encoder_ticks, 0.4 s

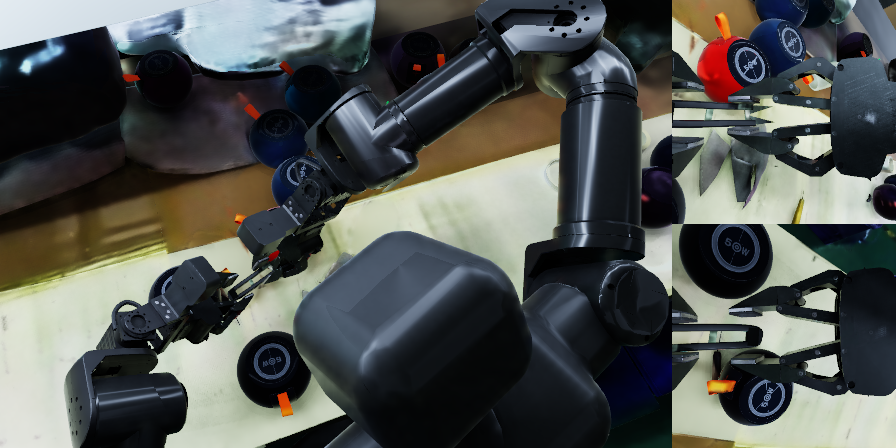R joints 65 -136 -55 -127 -75 30 9, 379 -27 193, 15 53 -84, 98 0 17, 22. L joints -13 35 -25 -132 -2 47 -68, 379 31 191, 11 -79 -60, -99 -1 -17, 34. Camera 5 133 1020, 38 -32 -87, -64 -77 0
2793,498,1421,601,1195,2393,2155,22,1899,2449,1760,544,2024,2580,1273,34

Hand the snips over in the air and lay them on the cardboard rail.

2793,498,1421,602,1195,2393,2154,0,1893,2446,1751,550,2020,2577,1275,0
